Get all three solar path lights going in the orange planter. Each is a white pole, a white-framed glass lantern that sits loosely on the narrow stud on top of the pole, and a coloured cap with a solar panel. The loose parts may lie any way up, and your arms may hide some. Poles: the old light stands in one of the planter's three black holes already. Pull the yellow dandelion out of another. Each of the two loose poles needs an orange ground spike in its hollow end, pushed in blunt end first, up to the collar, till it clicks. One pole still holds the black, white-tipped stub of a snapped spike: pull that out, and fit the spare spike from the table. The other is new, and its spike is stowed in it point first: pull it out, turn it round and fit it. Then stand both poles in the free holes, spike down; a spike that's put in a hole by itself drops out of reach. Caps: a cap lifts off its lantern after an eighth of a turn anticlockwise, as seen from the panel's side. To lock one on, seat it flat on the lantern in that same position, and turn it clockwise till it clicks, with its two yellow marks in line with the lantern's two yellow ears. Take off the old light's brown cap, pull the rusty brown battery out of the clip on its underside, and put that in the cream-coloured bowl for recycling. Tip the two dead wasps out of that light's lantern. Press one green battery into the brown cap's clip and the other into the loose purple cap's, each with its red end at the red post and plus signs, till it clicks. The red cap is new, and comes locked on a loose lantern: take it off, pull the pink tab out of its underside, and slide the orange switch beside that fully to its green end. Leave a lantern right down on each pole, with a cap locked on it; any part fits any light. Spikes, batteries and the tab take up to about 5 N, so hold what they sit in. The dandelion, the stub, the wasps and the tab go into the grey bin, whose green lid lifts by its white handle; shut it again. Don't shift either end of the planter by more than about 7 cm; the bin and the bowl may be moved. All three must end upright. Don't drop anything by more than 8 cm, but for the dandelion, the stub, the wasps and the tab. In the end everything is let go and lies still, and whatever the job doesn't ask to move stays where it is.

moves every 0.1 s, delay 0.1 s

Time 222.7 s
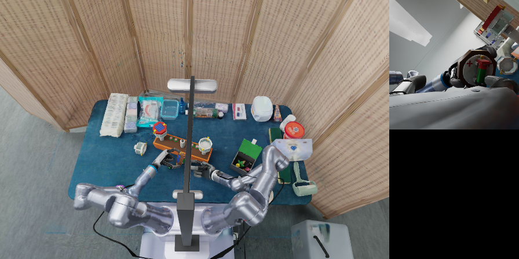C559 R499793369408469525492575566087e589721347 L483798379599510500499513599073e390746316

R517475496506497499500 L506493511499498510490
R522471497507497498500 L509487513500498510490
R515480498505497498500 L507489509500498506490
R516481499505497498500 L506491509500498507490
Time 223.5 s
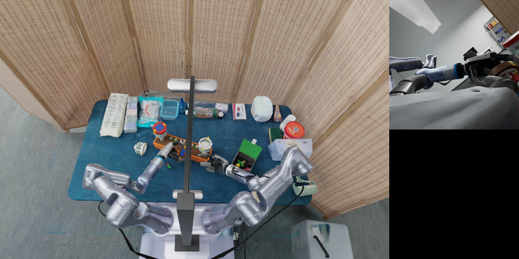C559 R514773368405470512490563577087e601700333 L489792386593536504490515598073e399739336

R526484505509495497500 L508492508500498510490
R533483509512495495500 L511488509500498511490
R521490505509496496500 L508491506500498506490
R522495508509495497500 L508490507500498507490
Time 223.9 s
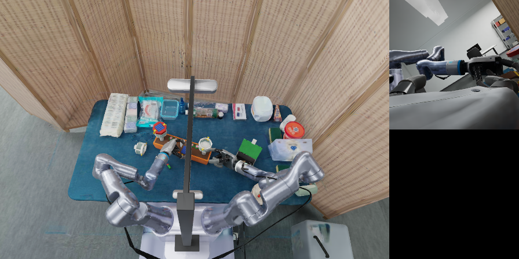C559 R523767370404472503487554583087e605693324 L491790389587548506485514598073e408735345

R528496513510495498500 L507493507499498511490
R535498515513494495500 L512487510501498511490
R520499507507496497500 L507492507501498506490
R519501510508496497500 L508491507500498507490
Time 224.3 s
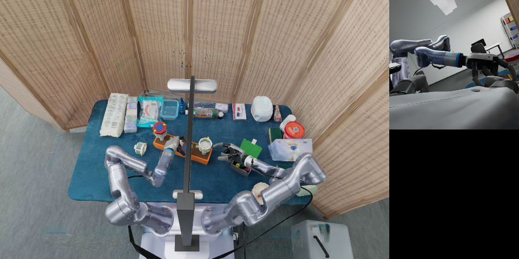C559 R534765375403475493483543589087e606692323 L494787391579560508481513597073e419731353

R525503516511495497500 L507493508499497512490
R528505518511495496500 L512488509500497510490
R518512519512494496500 L511488508499497513490
R510518525515492496500 L512486508499496516490
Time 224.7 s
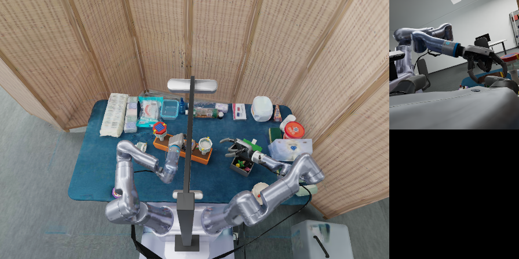C559 R543767381403481484478531593087e606697325 L497785393568573509475512596073e432727357

R504513519510494498500 L511487507501497509490
R494514516508496498500 L510489505500497510490
R487520518510495498500 L509489504498496517490
R490514513506497499500 L511488504500498509490
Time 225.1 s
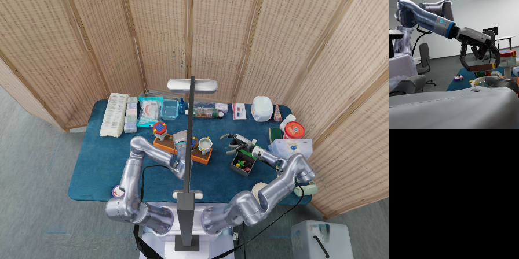C559 R544774389404489474472517594087e605708330 L501781395552585510470507595073e447720359

R490512511505498499500 L509488504500497509490
R486517514506497498500 L508488503498496516490
R483518515506497499500 L514485504499496514490
R485517514506497499500 L510488503500496512490
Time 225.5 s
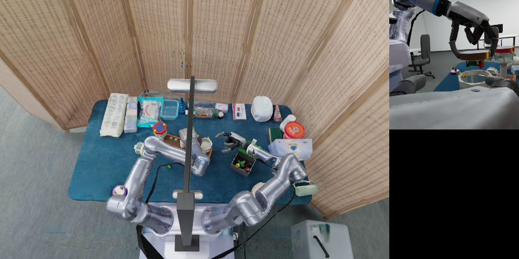C559 R539779394405493469469511594087e603717334 L504777396536593510466503594073e461715357

R487514511505497499500 L505493502500497507490e521487490
R488512509504498499500 L501497501e508489496
R493506506 L498498503
R495505505502499499500 L499498502
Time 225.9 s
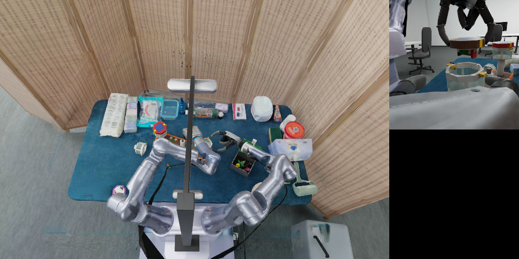C559 R534786399406496466466505594087e598726338 L507774397526596510462500593073e470711353

R495506506503499499500
R495504504
R496503503 L500499501
R497503504502499500500 L500499502e501491499
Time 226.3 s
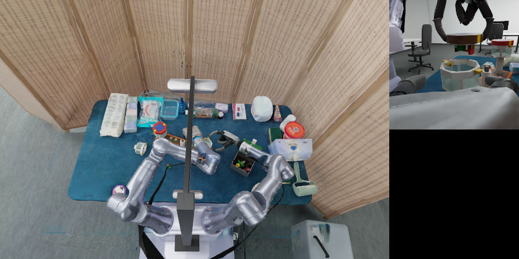C559 R532788400406498465465502594087e596729339 L507774397526596510462500593073e470710353

R497502503 Le501490499
R497503502 L499497502
R496504503501499499500 L500498501
R496504504
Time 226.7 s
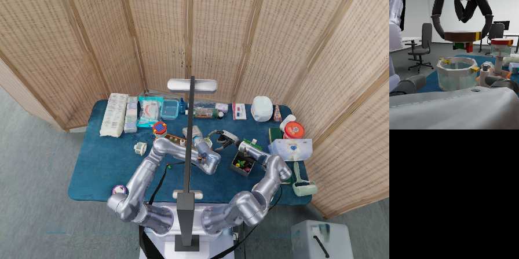C559 R531789402407499464464501593087e594732340 L507774397526596510462500593073e471708352

R496504504502499500500
R497503502
hold
hold
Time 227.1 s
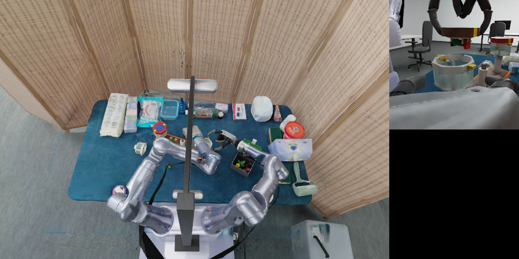C559 R530791403407500463463499593087e592734340 L507774397526596510462500593073e471708352

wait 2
R496501497 L507500501
R491502494 L514501502
R490502494 L517502501
R493502496 L515501501500499499490
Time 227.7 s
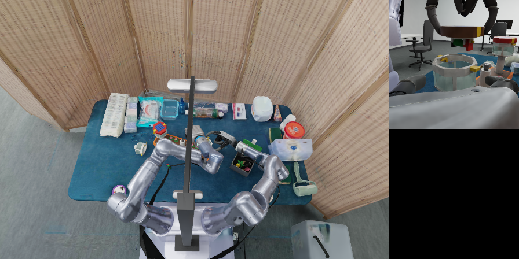C559 R527791401407500462462499593087e592734340 L509774397525596511462500593073e473708351

R495502498 L512501501
R496502499 L510501501
R496502499 L509501500
R495502498 L508501500
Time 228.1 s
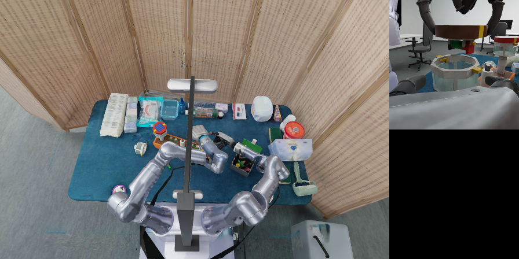C559 R525792400407500463463499593087e593733340 L514774398526596511461500592073e478709348

R494502498 L508501500
R495502498 L507501500
R497502499 L507501500500499500490
L507501500
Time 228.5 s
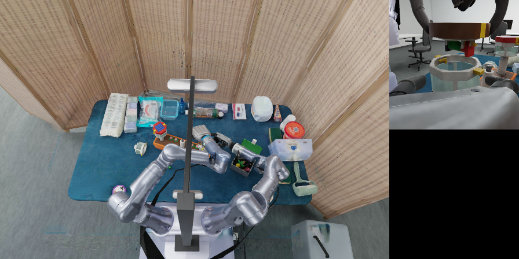C559 R523793399407500463463499593087e593734340 L517774398526596511461500592073e480710347

L505501500
L502501499
hold
hold
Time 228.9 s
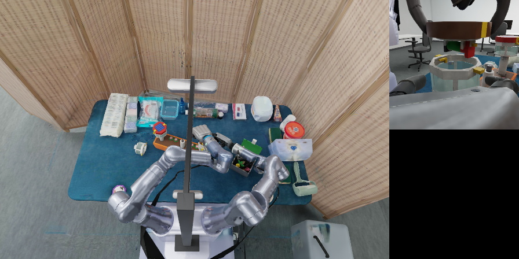C559 R522793399407500463463499593087e593734340 L518774399526596511460500592073e482710345

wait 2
R500500500500500500460 L501504499
R500500500500500500460 L501507500
R500500500500500500460 L500508501
R500500500500500500460 L499507501
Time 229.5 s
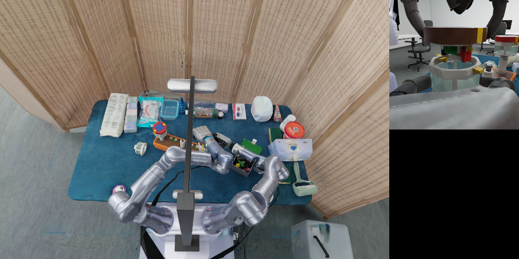C559 R523793399407500463463499593068e593734340 L519776398526596511461500592073e483711345

R500500500500500500460 L498507501
R500500499500500500460 L499507501
R500500499500507500490 L499505502
R500500498500515500490 L499502502
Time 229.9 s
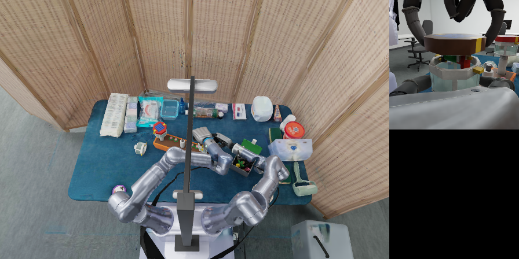C559 R522793399406501465465498594068e594734339 L519779398526596511461500592073e483713345

R500500497497518501490 L498500502
R500499497497519501490 L498500501
R500500496497519501490
R500500496497519503490 L499500502
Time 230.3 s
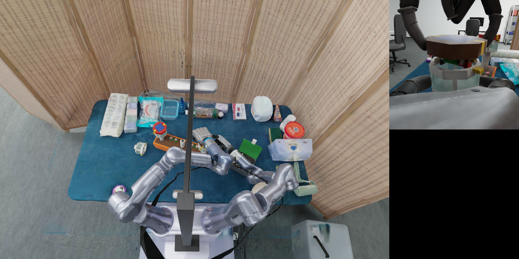C559 R522793399401503485485497599068e602735330 L519779398526596511461500592073e483713345

R499500497497518503490 L499500502
R499499497498518504490 L499500502
R499499497498519503490
R499499497498519503490
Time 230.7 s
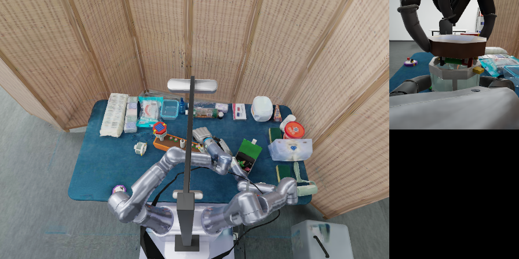C559 R522793397401502514514498599068e602746317 L519779398526596511461500592073e483713345

R499499497499519503490
R499500498500519502490
R499499498499511502490
R499499499499503502490
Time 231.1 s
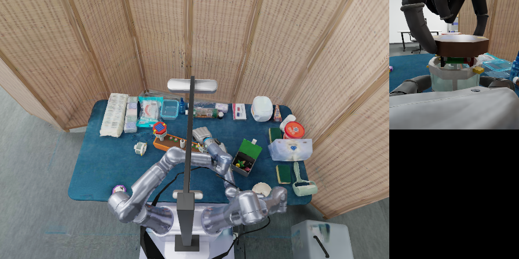C559 R522793396408501538538499592068e596758312 L519779398526596511461500592073e483713345

hold
hold
hold
L499500498500501501490
L499501496501501502490
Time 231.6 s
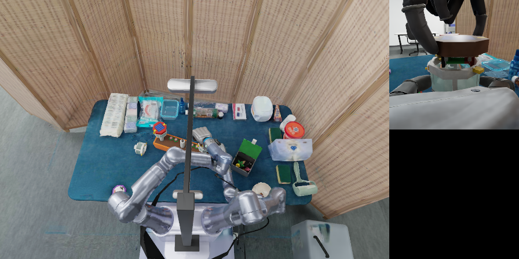C559 R522793396408500539539500592069e595759312 L518779398526596511461500592073e483713345

L499502497
L500502499
L501503500
L501505499
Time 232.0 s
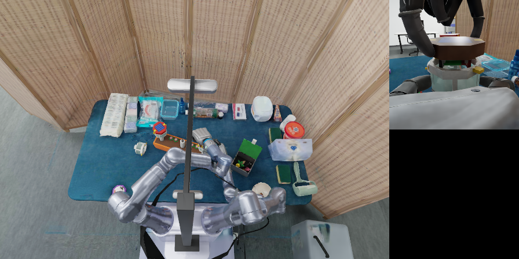C559 R522793396408500539539500592069e595759312 L518780398524596512461498592073e483714345

L500507499
L500507500
L500506500
L500506500
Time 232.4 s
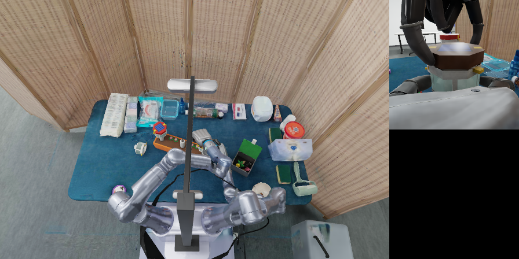C559 R522793396408500539539500592069e595759312 L518783397524596512461498592073e483715345

L500504500
L500503499
L499502499
L499502499
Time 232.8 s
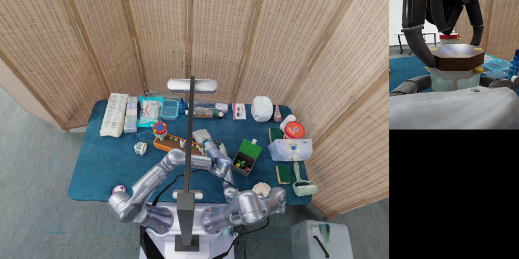C559 R522793396408500540540500592069e596758312 L518783398524596512461498592073e483716345

L499502499
L499502499
L499502499
L499502499
L499502499
L499502499
L499502499
L499502499
L499502499
R500500500500493500490 L499502499499503500490
R500500501500486500490 L499502499499505500490
R501500503501482499490 L499502500499506500490
R500500503501482498490 L498502500499506500490
R500500503501482498490 L498502500499506500490
